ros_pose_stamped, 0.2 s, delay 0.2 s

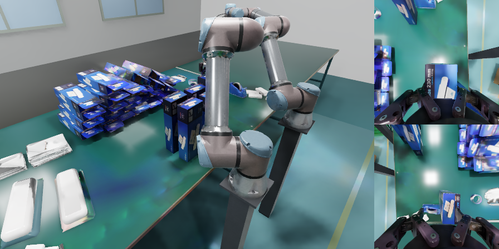R 725 -635 434, -1 1 -100, 100 -5 -1, 87. L 555 -166 357, 0 0 -100, -100 3 0, 73. Camera -199 900 874, 55 -63 -56, -75 -66 0
right_pose: {position: {x: 0.7252, y: -0.6349, z: 0.4344}, orientation: {x: -0.725, y: -0.689, z: 0.001, w: 0.004}}
right_gripper: {position: 0.0872}
left_pose: {position: {x: 0.5554, y: -0.1657, z: 0.3574}, orientation: {x: 0.696, y: -0.718, z: 0.001, w: 0.000}}
left_gripper: {position: 0.0728}

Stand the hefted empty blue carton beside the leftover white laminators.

right_pose: {position: {x: 0.6906, y: -0.5222, z: 0.4324}, orientation: {x: -0.725, y: -0.689, z: 0.000, w: 0.002}}
right_gripper: {position: 0.0876}
left_pose: {position: {x: 0.6346, y: -0.1119, z: 0.3578}, orientation: {x: 0.696, y: -0.718, z: 0.001, w: 0.000}}
left_gripper: {position: 0.0726}
